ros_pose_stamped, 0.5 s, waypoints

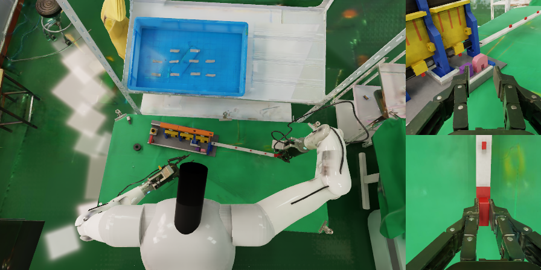R 326 -470 63, 2 15 -99, 98 -20 -1, 12. L 309 15 76, 58 -80 -15, -81 -57 -10, 31. Camera 40 -42 1347, 30 -1 -95, -1 -100 1
right_pose: {position: {x: 0.3259, y: -0.4695, z: 0.0627}, orientation: {x: -0.773, y: -0.629, z: -0.056, w: 0.051}}
right_gripper: {position: 0.0119}
left_pose: {position: {x: 0.3086, y: 0.0153, z: 0.0760}, orientation: {x: 0.659, y: -0.378, z: 0.593, w: 0.267}}
left_gripper: {position: 0.0307}

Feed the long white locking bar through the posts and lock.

right_pose: {position: {x: 0.3283, y: -0.4573, z: 0.0634}, orientation: {x: -0.773, y: -0.630, z: -0.056, w: 0.051}}
right_gripper: {position: 0.0000}
left_pose: {position: {x: 0.3084, y: 0.0155, z: 0.0758}, orientation: {x: 0.658, y: -0.379, z: 0.593, w: 0.267}}
left_gripper: {position: 0.0314}
